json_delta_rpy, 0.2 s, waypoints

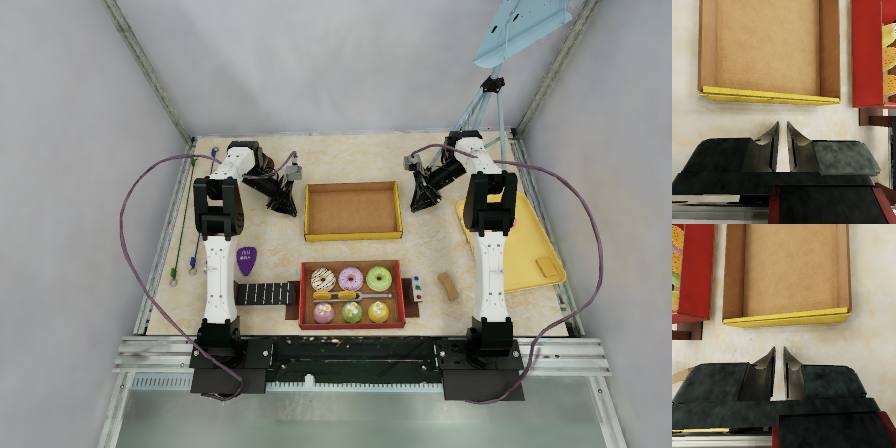R 429 -190 30, -23 79 -57, 93 1 -36, 11. L 416 177 23, -24 -78 -58, -92 -2 40, 11. Camera -162 0 960, 50 4 -87, 1 -100 -4

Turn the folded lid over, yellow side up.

{"right": {"position": {"x": -5.0, "y": 15.4, "z": 4.8}, "rotation": {"roll": 3.0, "pitch": 1.4, "yaw": -0.9}, "grip": 0.11}, "left": {"position": {"x": 2.7, "y": -12.1, "z": 12.8}, "rotation": {"roll": -4.4, "pitch": 0.4, "yaw": 1.9}, "grip": 0.11}}
